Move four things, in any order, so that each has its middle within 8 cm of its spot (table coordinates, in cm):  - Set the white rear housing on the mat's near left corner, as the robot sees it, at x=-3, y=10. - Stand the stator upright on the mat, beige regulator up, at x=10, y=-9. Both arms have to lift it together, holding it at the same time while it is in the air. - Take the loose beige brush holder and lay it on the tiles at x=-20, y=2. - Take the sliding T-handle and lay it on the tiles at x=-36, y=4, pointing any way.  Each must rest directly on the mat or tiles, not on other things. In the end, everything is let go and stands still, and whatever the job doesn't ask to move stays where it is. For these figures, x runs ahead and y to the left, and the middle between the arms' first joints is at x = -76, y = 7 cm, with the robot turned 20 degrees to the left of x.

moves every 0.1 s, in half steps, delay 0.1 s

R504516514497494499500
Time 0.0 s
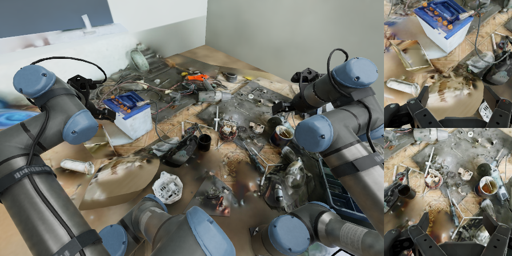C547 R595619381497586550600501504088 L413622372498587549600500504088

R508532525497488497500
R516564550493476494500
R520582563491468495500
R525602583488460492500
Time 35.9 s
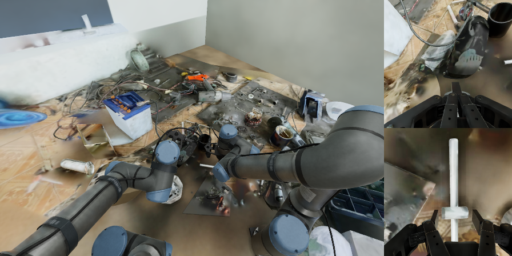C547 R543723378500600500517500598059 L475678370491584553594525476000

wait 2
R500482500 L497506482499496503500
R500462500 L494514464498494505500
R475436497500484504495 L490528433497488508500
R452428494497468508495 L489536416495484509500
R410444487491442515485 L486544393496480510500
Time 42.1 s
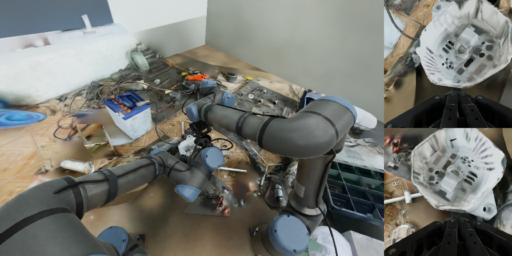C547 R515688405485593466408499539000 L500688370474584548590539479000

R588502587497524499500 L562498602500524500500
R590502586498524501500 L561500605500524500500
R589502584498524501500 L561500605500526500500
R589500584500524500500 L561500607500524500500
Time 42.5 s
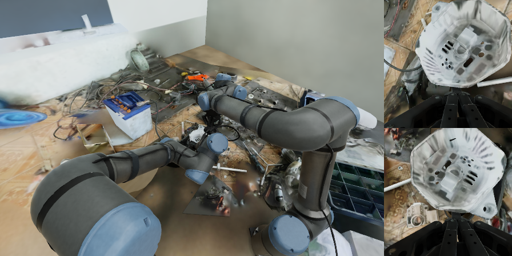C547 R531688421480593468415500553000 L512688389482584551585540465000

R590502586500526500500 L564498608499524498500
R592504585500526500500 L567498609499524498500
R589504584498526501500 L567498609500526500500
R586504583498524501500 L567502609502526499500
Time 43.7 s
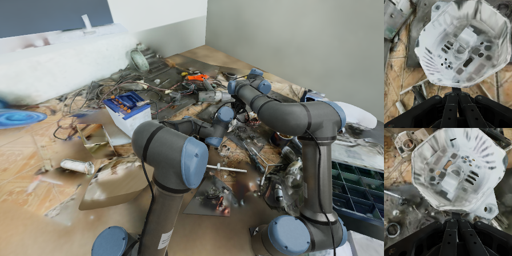C547 R574705463470593478441500581000 L543706440502584554566539436000

R508566508 L510560513
R503532501 L506528504
R500516500 L505510502
R499504498 L504498500
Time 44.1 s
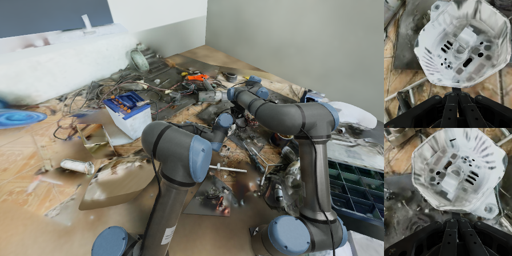C547 R575713464470593478441500581000 L544714442502584554566539436000

hold
R499504498
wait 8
R499508498 L502504499
R498514496497500499500 L504510498499500498500
R500518496497500497500 L504516498498500496500
R500520496 L506518498
R499512498 L504512498
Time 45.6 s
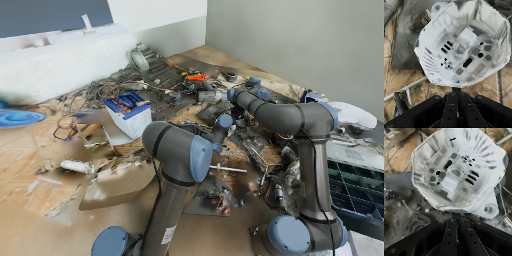C547 R576716464471593477442502581000 L545716442503585553567538436000

R497506499 L502506499
R501504502 L496500495
R507504506 L490500491
R511502511 L487500490
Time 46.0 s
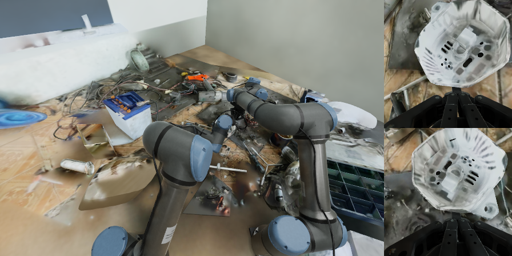C547 R575716464471593477441502581000 L545717441503585553567538436000

R515502509 L486498493
R509502505 L491498495
R505504502 L495496498
R503504501 L498496501
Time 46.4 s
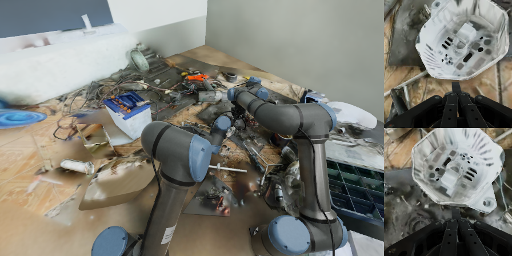C547 R577716465471593477441502581000 L543717440503585553567538436000

R503504501
R502502499
R502502499
R502502499
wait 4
R500482500 L500482500
R500464500 L500464500
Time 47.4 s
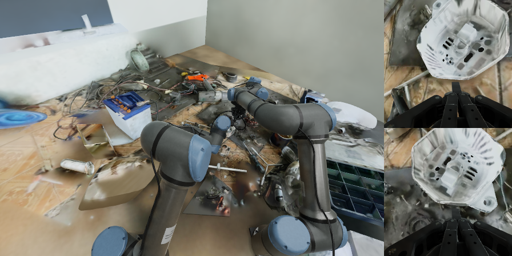C547 R577716465471593477441502581000 L543716440503585553567538436000

R503426503 L498430496
R505400507 L500408494
R508390510 L499396487
R508394510 L500402485
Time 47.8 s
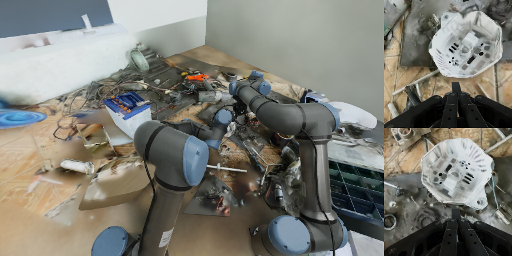C547 R578702466471593476441502581000 L542702438503585553567537436000

R508418508 L503424486
R504436505 L502444490
R502468504 L503474497
R501482502 L502488499
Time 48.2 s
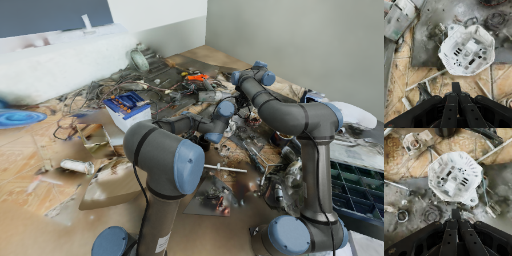C547 R579690466471593476441502581000 L542691436503585553567537436000

R501494502
R500494500
R501494502
R501494502
R501496502
hold
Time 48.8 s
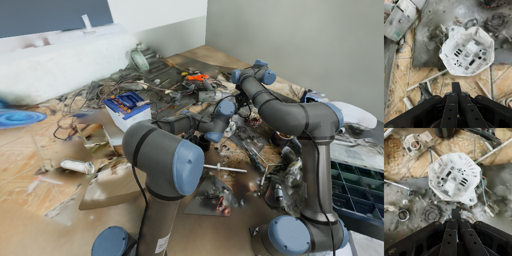C547 R579690467471593477441502581000 L542690436504585553567538436000

hold
R500498500501500497540 L500502500499500498540
R500498500499500498540 L500500500499500498540
R497500499500500500540 L500500500499500498540
R497502499500498500540 L498500501500500500540
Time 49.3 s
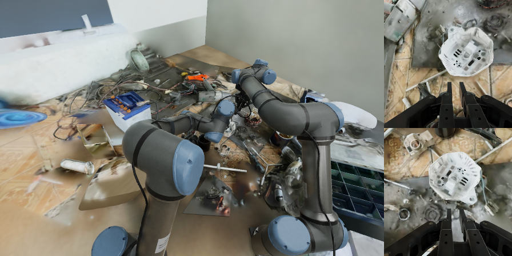C547 R579689467471593477441502581029 L543690436504585553567537436026

R499506498500500500540 L498500501500500500540
R500498500500500500540 L500500500500500500540
R498498501500500500533 L500500500500500500537
R500498500500500500519 L500500500500500500524
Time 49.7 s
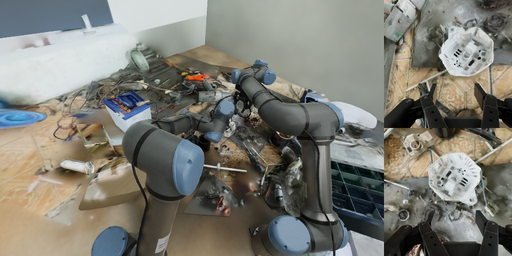C547 R579689467471593477441502581081 L543690436504585553567537436075

R500500500500500500506 L500500500500500500512
hold
hold
hold
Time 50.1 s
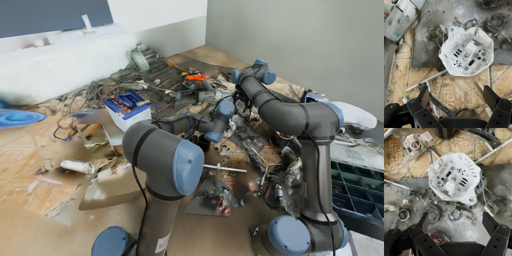C547 R579689467471593477441502581088 L543690436504585553567537436088

hold
hold
hold
hold
